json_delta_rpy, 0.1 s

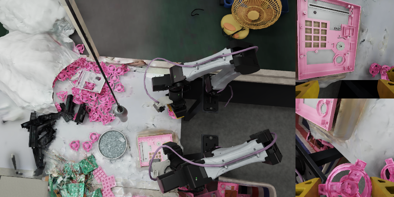R 184 -18 90, -12 63 -77, 43 -67 -61, 51. L 215 170 161, 34 -40 -85, 28 -82 49, 62. Camera 295 203 1088, 2 -27 -96, -100 -8 0

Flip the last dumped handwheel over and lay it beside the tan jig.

{"right": {"position": {"x": -0.2, "y": 2.6, "z": -2.7}, "rotation": {"roll": -0.9, "pitch": -2.3, "yaw": 3.2}, "grip": 0.43}, "left": {"grip": 0.67}}
